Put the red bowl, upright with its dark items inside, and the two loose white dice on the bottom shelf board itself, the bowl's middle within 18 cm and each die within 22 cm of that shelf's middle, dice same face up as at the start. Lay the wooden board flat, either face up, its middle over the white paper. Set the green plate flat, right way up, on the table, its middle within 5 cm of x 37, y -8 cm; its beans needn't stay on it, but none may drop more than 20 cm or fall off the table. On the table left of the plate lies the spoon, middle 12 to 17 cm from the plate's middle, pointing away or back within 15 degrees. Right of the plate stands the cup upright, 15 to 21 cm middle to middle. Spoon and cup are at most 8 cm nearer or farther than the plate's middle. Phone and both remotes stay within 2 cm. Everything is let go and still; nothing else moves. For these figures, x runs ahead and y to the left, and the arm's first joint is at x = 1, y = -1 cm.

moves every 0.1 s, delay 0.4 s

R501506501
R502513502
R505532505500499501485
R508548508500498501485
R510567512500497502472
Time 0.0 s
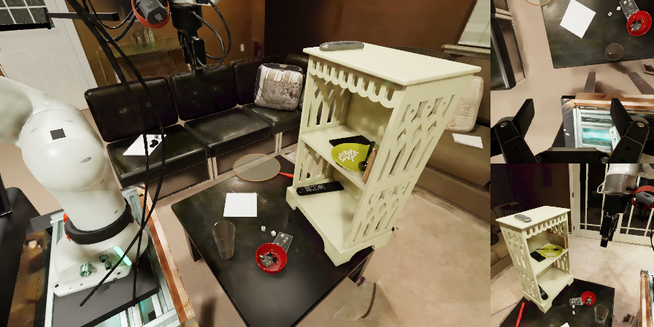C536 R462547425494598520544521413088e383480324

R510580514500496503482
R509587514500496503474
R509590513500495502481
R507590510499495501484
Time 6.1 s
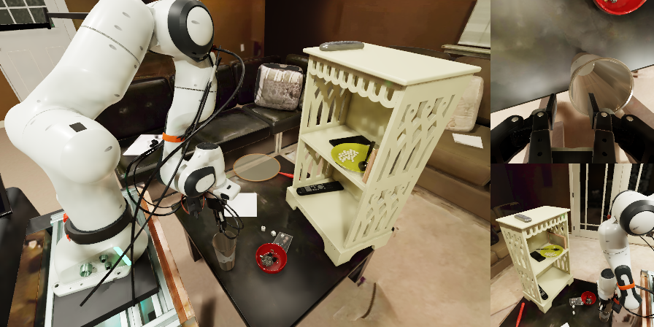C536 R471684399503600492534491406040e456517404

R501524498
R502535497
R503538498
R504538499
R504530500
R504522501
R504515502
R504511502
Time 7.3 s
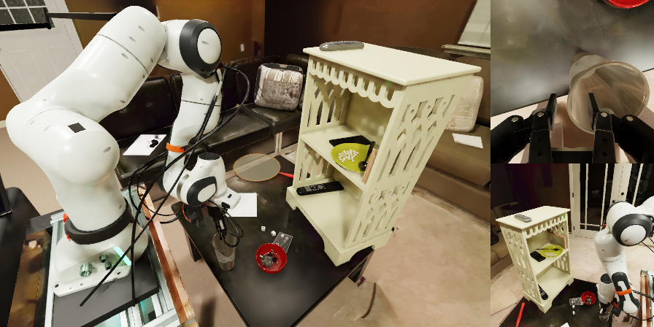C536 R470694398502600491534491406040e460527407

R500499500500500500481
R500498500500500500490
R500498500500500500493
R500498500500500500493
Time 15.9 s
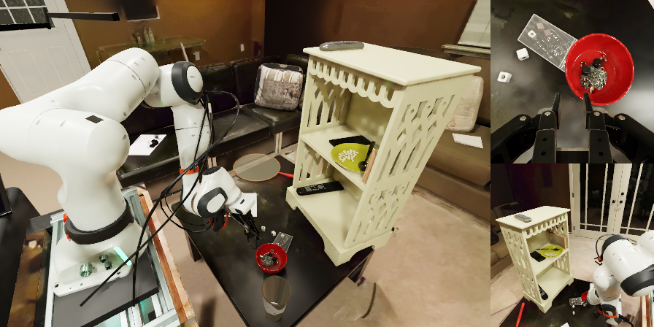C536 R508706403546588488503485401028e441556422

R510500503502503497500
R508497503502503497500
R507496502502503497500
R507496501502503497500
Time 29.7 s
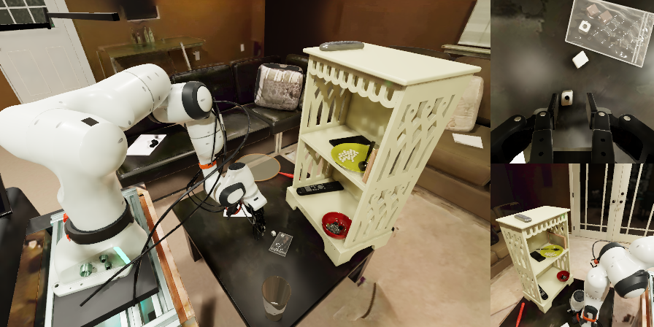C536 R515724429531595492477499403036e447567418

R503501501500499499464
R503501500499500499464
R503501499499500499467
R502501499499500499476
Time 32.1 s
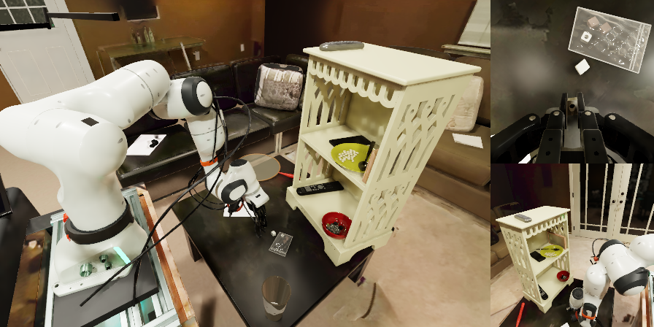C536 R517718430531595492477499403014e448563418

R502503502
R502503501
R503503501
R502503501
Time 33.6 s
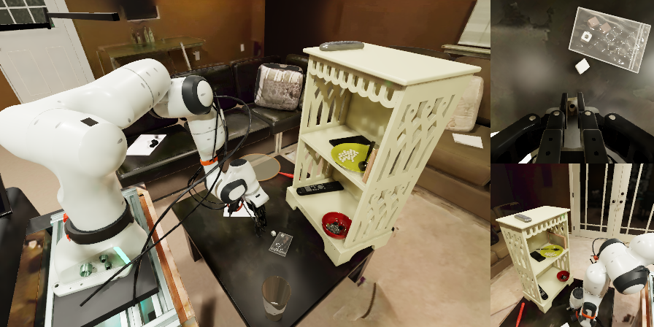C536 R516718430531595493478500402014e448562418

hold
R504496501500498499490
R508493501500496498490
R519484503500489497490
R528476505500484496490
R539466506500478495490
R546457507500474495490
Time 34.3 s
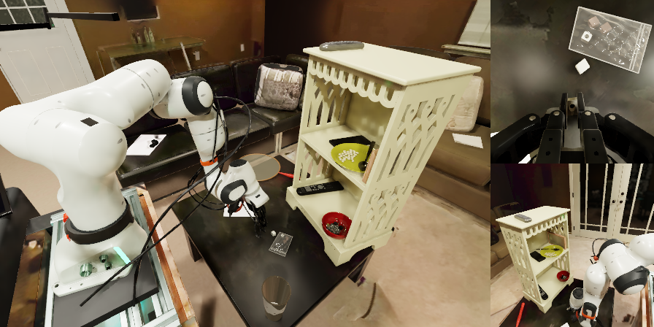C536 R517718430532595493479500402014e449563418

R549452508500472495490
R548450509500471495490
R549456512500474496490
R550464516499478497490
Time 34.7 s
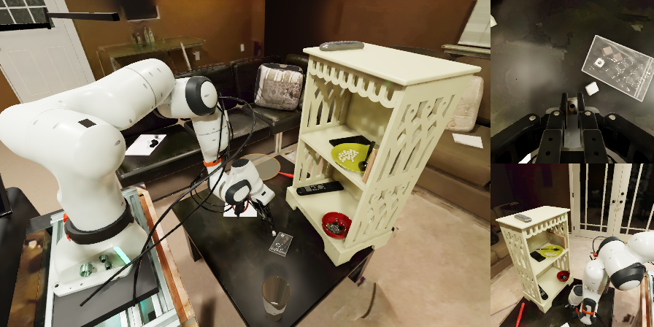C536 R526713432538592500496501400014e453561415

R553477522499484499490
R556489527499489500490
R554501528499494502490
R554508529499496502490
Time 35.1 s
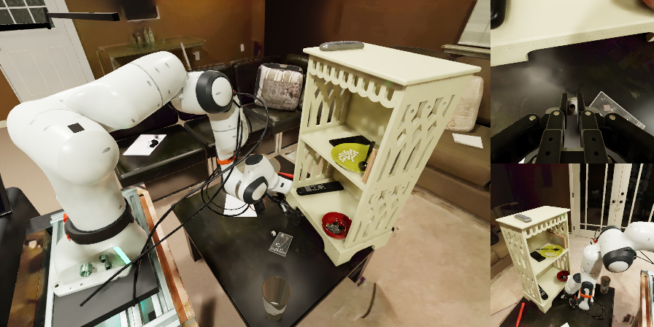C536 R544701434543589511524500403014e466556407

R543519525499498502490
R534527521
R519530516
R509530512
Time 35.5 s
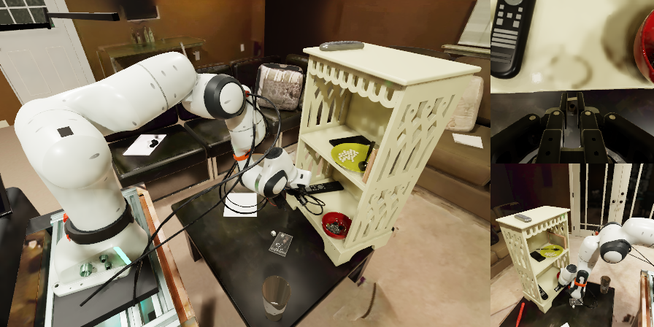C536 R562695440543589516534500406014e474556399

R502523509
R500515508
R499508507
R499504505
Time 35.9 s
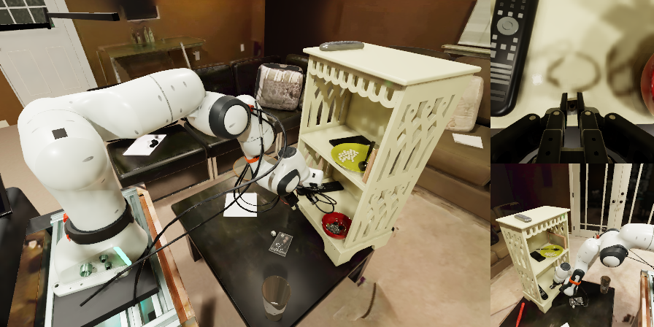C536 R573699444543589516534500406014e476566395

R498504504498499501522
R497504503498499502522
R497504503499499501521
R497503502499499501513
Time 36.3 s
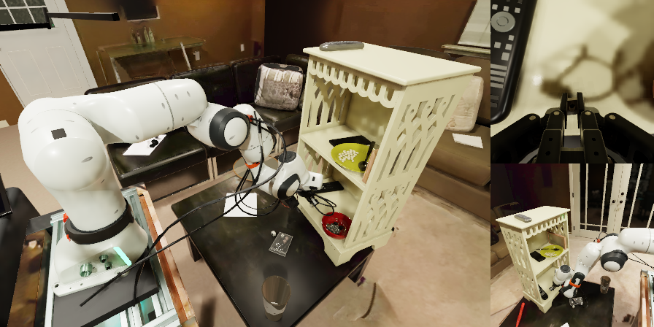C536 R574703445543588517535501406014e476572394

R498502501500500501505
hold
hold
hold
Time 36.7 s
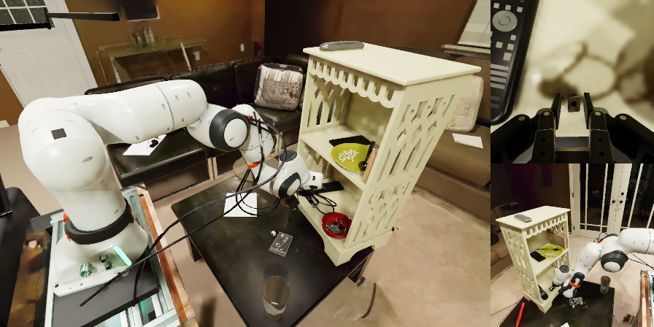C536 R573703446542589516536500407035e475573394

hold
hold
hold
hold
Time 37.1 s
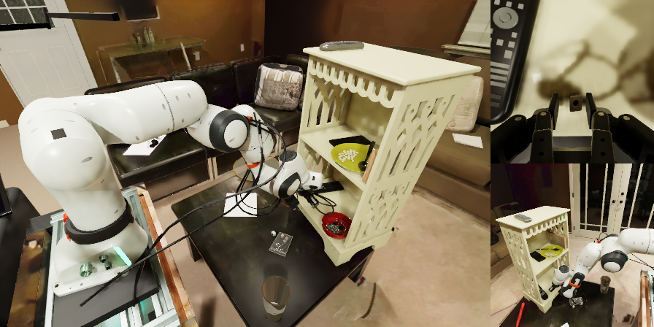C536 R573704446542589516536500407035e475573393

R497494499500500498500
R495487498501500496500
R494483497501500495500
R492480496501500495500
R486480493500500496500
R482480490
R470479484
R460477478
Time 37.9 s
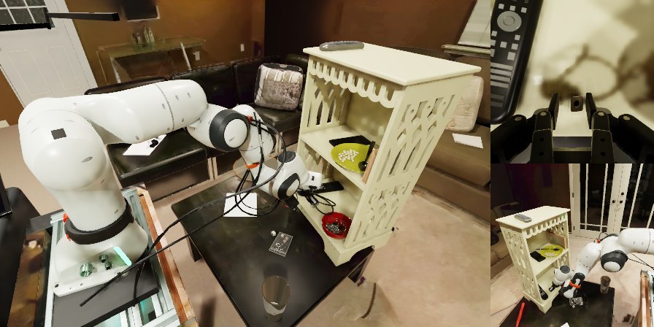C536 R573703447544588518536501407035e475572394

R448474473
R440471468
R443472468496499500500
R448473468493496501500
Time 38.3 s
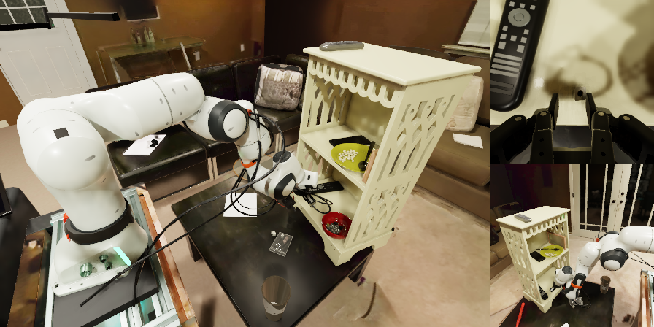C536 R567700446546587519537501407035e474566397

R459477472488487501500
R468481477484479502500
R473486480480471502500
R476491481476466504500
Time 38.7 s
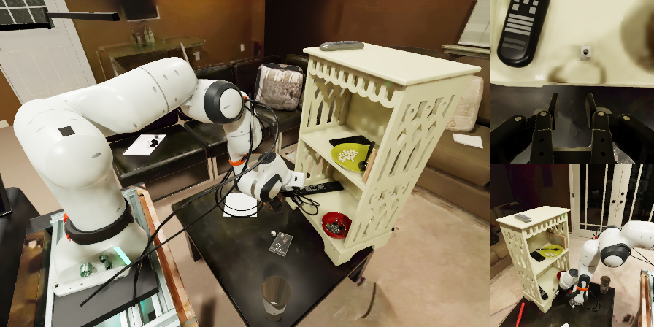C536 R554698442544587520539501408035e472558401

R476494482474463504500
R476495483473461505500
R476495484473461505500
R477496485473461505500
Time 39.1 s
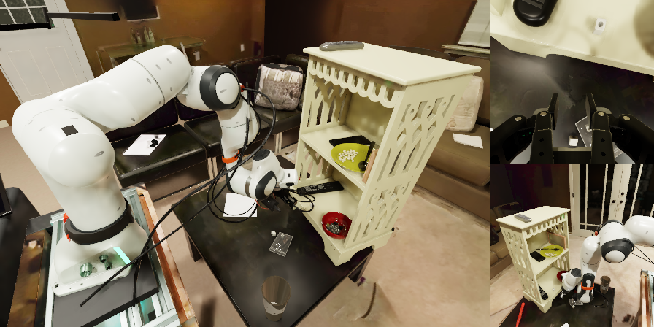C536 R544697439538591516558490419035e470550403

R476497488473461505500
R476498491474460506500
R477498493474460506500
R478499493474460506500
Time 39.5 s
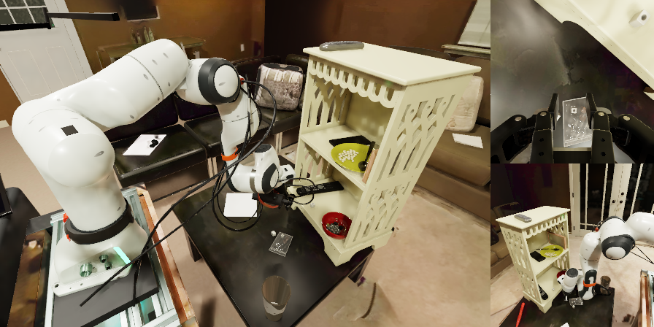C536 R537699436529596504585477452035e470546403

R479499493474460506500
R478500493474460506500
R480502494476462506500
R482505494477464505500
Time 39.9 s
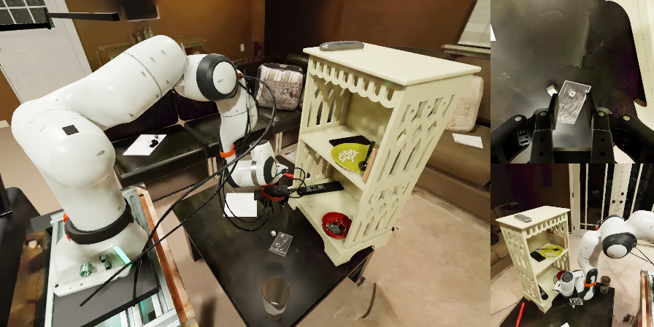C536 R529702433523596487597477502035e468544405

R489515491481470504500
R494525488484475504500
R502534485489482503500
R508539484492488502500
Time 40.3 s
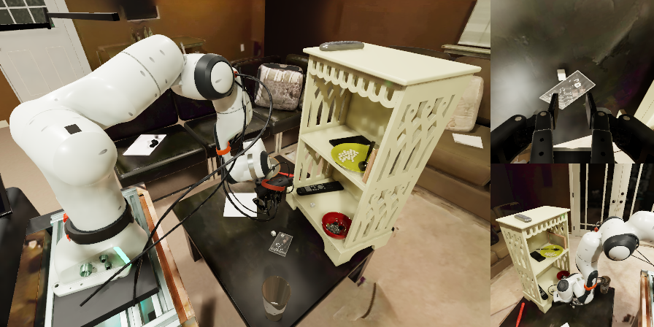C536 R523703432525593472589489544035e466545407

R510534487496492501500
R511527491498495500500
R509516495499497500500
R507508499
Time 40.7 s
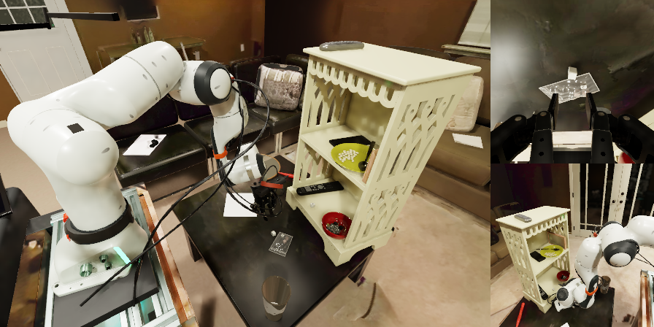C536 R521709429528590466580498560035e464550409

R505503501
R503500501
R502500499
R501500498
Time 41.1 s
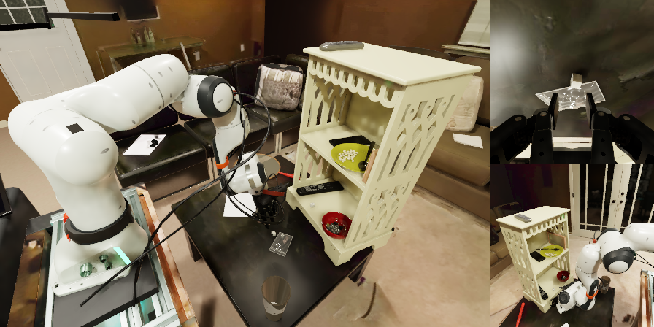C536 R523716426529589465578500563035e465558408

R501500498
hold
hold
hold
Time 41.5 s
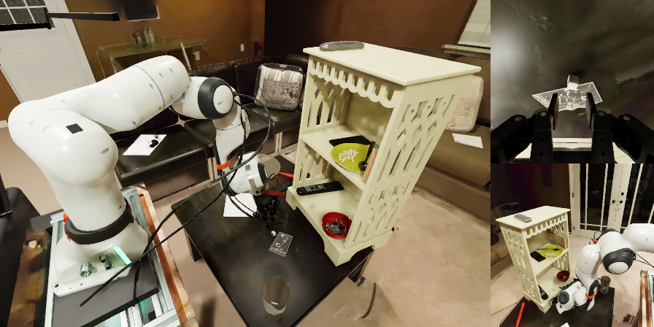C536 R524717426529589465577500564035e465559408

hold
hold
R500506499
R502512497
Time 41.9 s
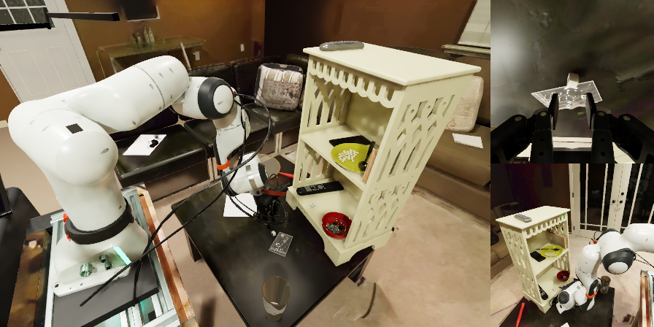C536 R524717426529589465576500565035e465559408

R505521494
R508528493
R509528494
R509526496
R508518500
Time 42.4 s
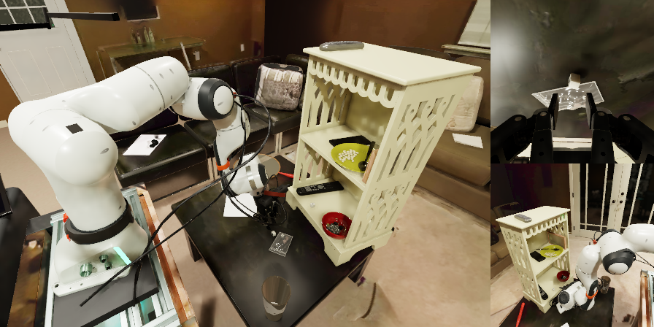C536 R524718424529589464576501564035e465561407

R506511503
R505506505
R503503505
R503502504502500500464
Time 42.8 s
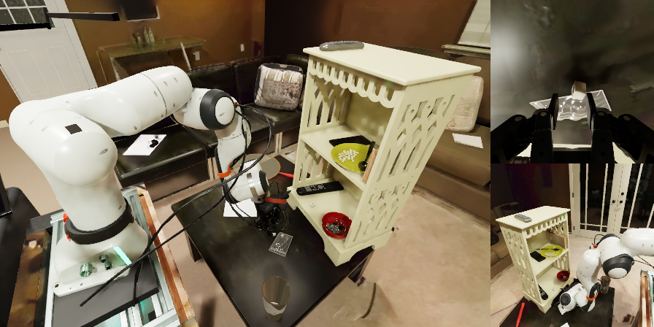C536 R526725421529588463577501564035e465567406

R502502503502500500464
R501502502502500501467
R501502501501500501476
R500502500501500500484
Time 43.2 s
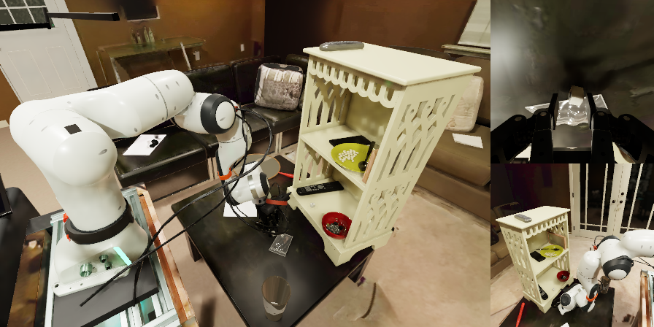C536 R526726422530588464576501565034e466569405

R499502501500500500484
R498497501500500500484
R498492501
R498483501
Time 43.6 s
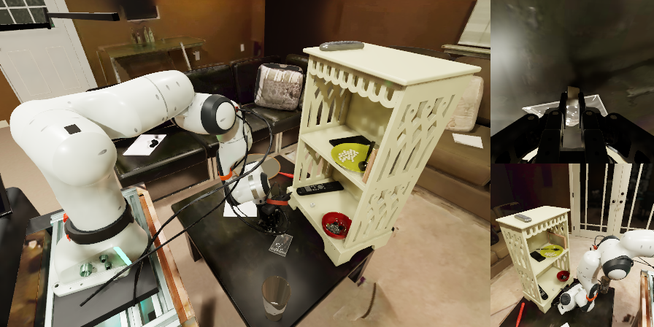C536 R527726422530589465576500565016e466569405

R498473501
R498470499
R497469497
R495474495
R494480494
R493484494
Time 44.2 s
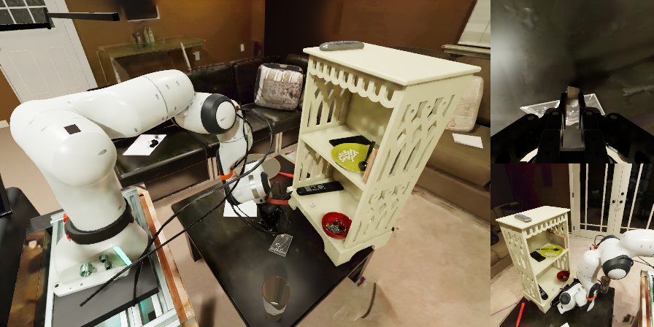C536 R528725424530589466576499565016e466568405

R494487494
R494487495
R495487496
R495488496
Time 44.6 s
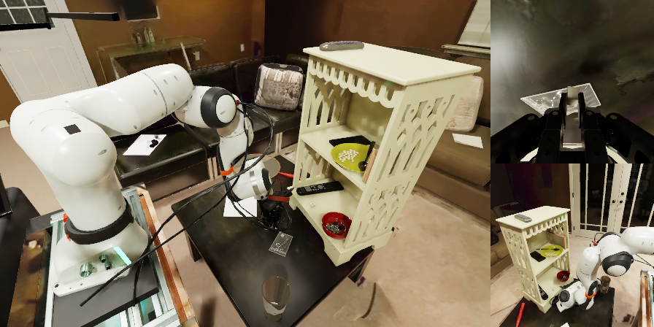C536 R528721424529589466577499564016e467564406

R496491495
R497495495
R498498496
R500501497
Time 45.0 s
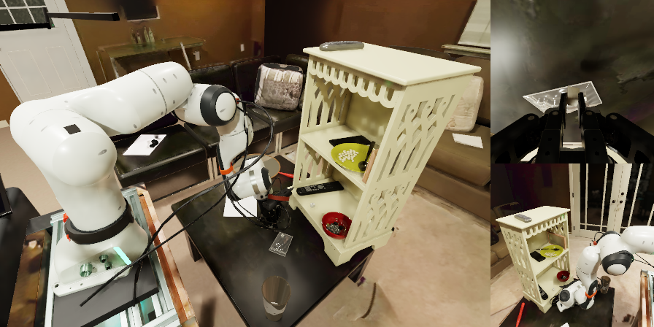C536 R528719424529589466577499564016e466562406

R501502499
R501502500
R501502501
R501502502
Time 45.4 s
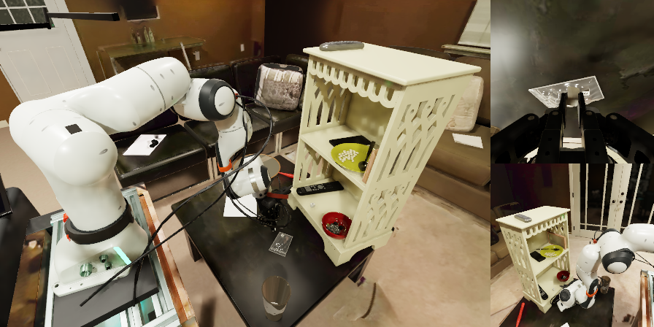C536 R527717422529589465576501565016e466559407

R501502502
R501502502
R501502501
R502502501
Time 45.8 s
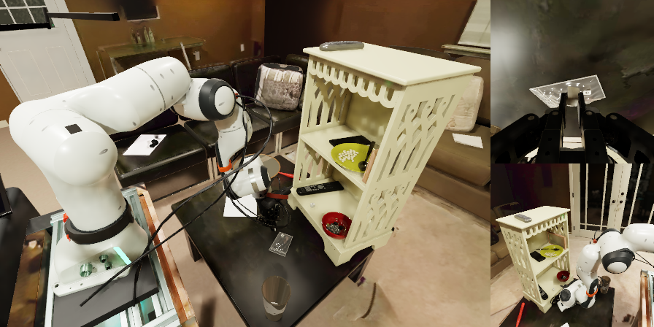C536 R527717422529589465576501565016e466559407

R502502501
R504499501500497500490
R507497501500494500490
R513490500500487500490
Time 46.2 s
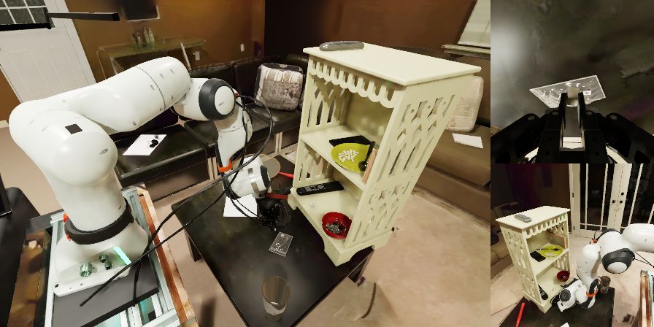C536 R527717422529589465576500565016e466559407

R519483500501480501490
R525474499500472501490
R527466497500466502490
R528461496499463502490
R527458495498462503490
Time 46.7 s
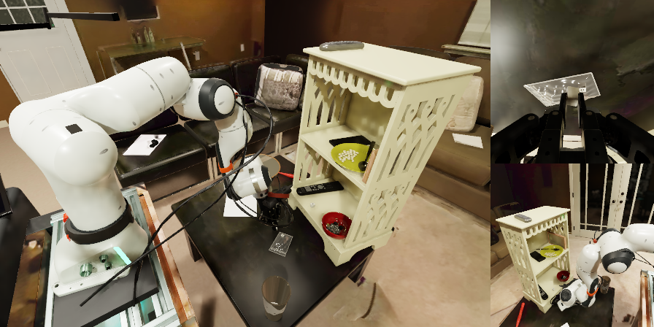C536 R530716423534588468570499572016e466559407

R527459496498463503490
R528462499498464503490
R534470504498469502490
R541478510498474502490
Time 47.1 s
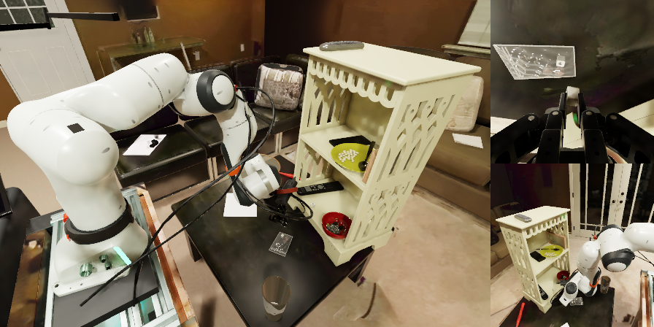C536 R540709423543588481544498590016e466556407

R550490519500482501490
R560497524501488502490e555509435
R565500523501493501490
R565502523502497501490
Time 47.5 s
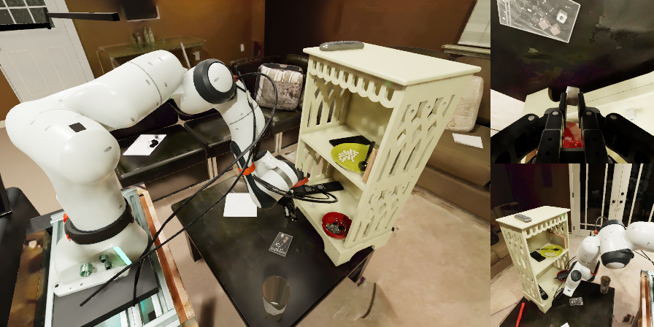C536 R550698422546589494512500599016e469553404

R552510519
R539521516
R523528511
R514528508
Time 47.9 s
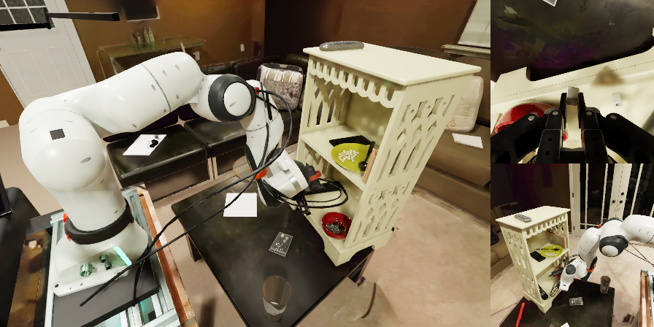C536 R565697428546589499499501600015e480554391

R510521504
R509512502
R509505500
R508502499
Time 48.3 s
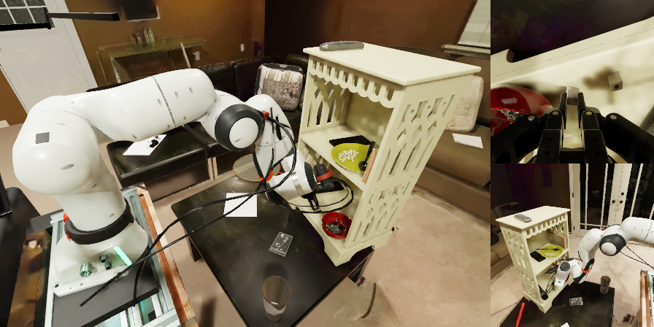C536 R576700432546589500498500600015e485563383

R507502499500500501520
R505503498500500501520
R504503499500500501520
R502503499499499501512
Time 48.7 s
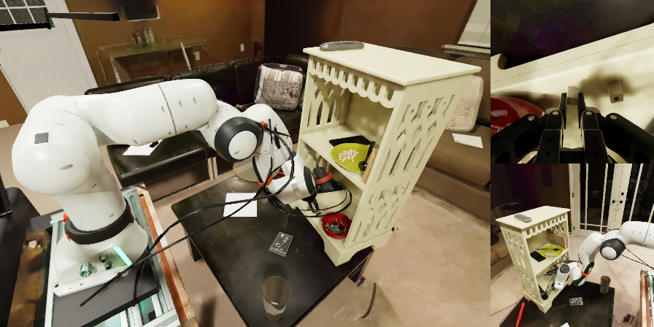C536 R577703433546589501498500600015e484569382

hold
hold
hold
hold
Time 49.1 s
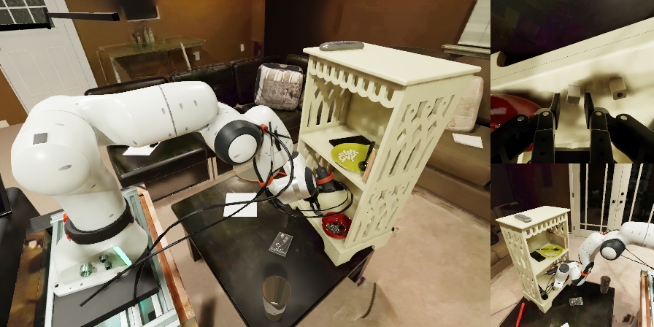C536 R578703433546589501499500600033e484570381

hold
hold
R497493500501500498500
R495487500501500497500
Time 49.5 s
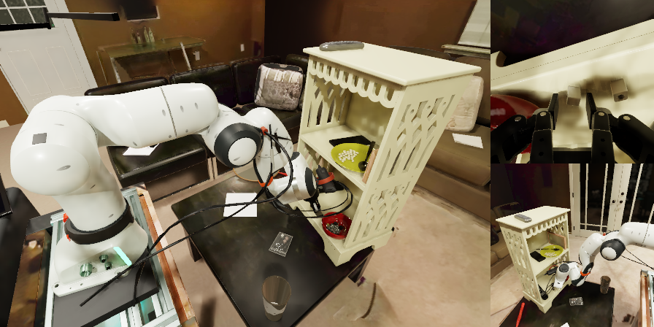C536 R578704433545589501498500600035e484571381

R493482500502500496500
R490479500502500495500
R484479498502500497500
R478480495
R464479492
R453477490
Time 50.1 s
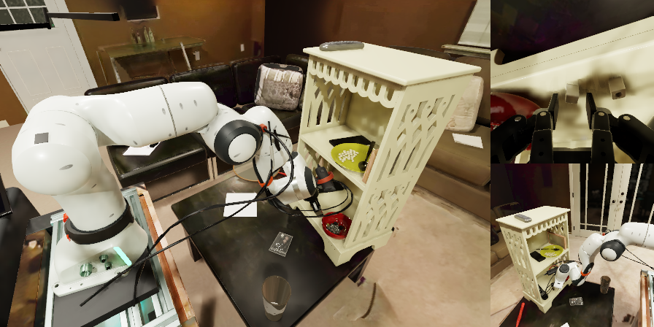C536 R578703433548588502498500600035e484570382

R442473482
R436470476
R446464471496501500500
R457459471493500499500e423487565
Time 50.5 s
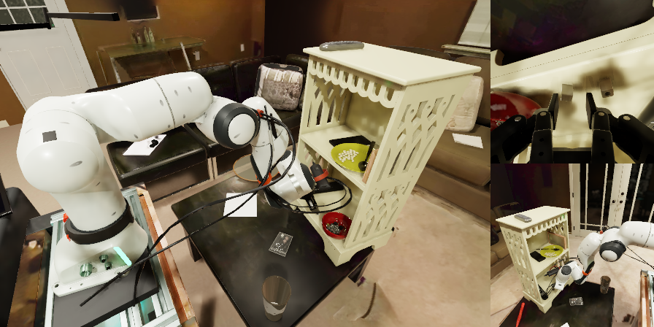C536 R572700435550586504495498600035e479564391

R475451474488495496506
R489447476484491494506
R498441475481487493509e472454516
R502434473478484493500
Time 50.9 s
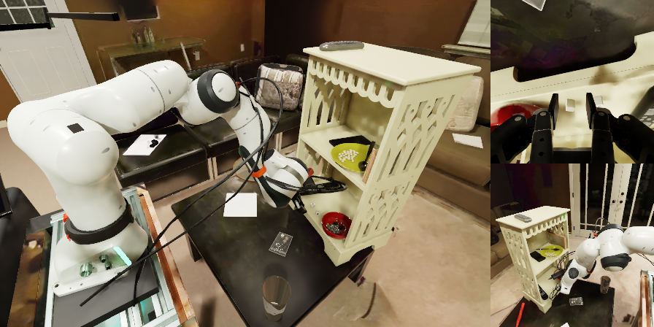C536 R556694431551586504490502600035e465558407

R503427473475481492507
R500422474474480492500
R497420477474479492500e469441506
R495422478475478491500e475435499
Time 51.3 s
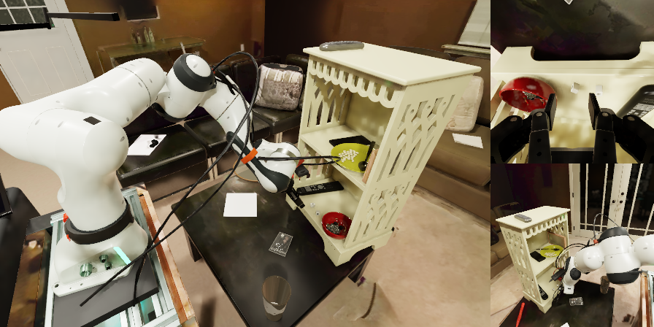C536 R555682429558582497476521595045e452553417

R495423480475478491500
R497423481477478491500
R496423483478477491500e479430485
R494426483479476491500e480429481
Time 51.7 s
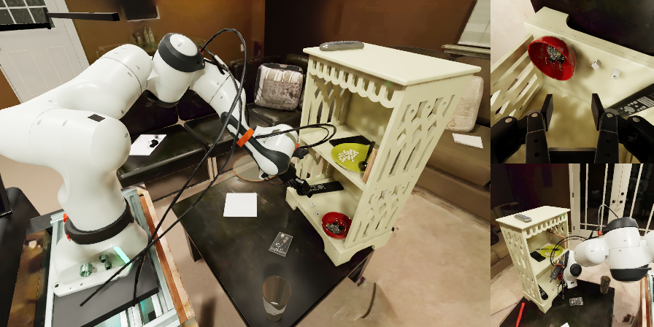C536 R558666425566575491459546579048e446543419

R491428484479475492500
R488431486480474492500
R487437488482476493500
R487442488483477493500
